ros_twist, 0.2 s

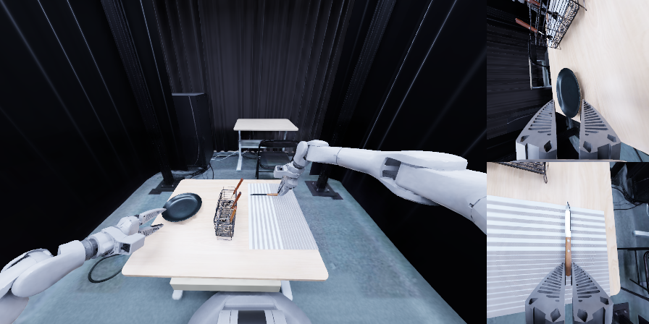R 661 -193 52, 21 20 -96, 98 -2 22, 14. L 458 411 86, 82 -28 -50, -47 16 -87, 65. Base. Camera 37 25 626, 87 0 -50, 0 -100 0

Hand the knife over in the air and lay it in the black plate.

right_twist: {linear: {x: 0.109, y: 0.246, z: 0.114}, angular: {x: -0.07, y: -0.48, z: 0.40}}
right_gripper: {position: 0.000}
left_twist: {linear: {x: 0.000, y: 0.000, z: 0.000}, angular: {x: 0.00, y: 0.00, z: 0.00}}
left_gripper: {position: 0.066}
cmd_vel: {linear: {x: 0.000, y: 0.000}, angular: {z: -0.02}}
